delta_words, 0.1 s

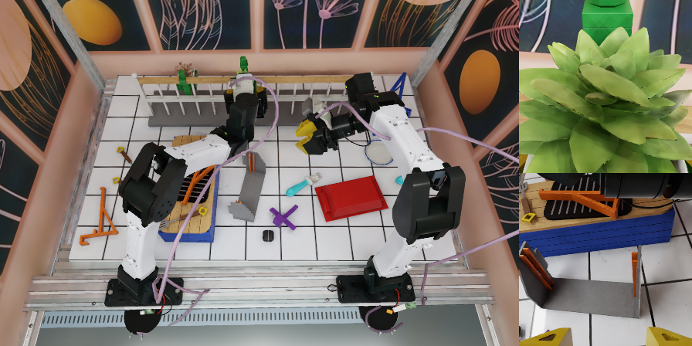R 103 719 497, -87 49 0, 7 12 99, 36. L -41 751 689, 2 19 98, 100 -9 0, 60. Camera 945, 0 88 48, 100 0 0

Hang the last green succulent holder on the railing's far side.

R left 16 up 46 near 11 tipaway 4 ccw 3 tipright 1 close 1 L right 8 down 3 near 28 tipnear 8 cw 6 tipleft 6 close 14
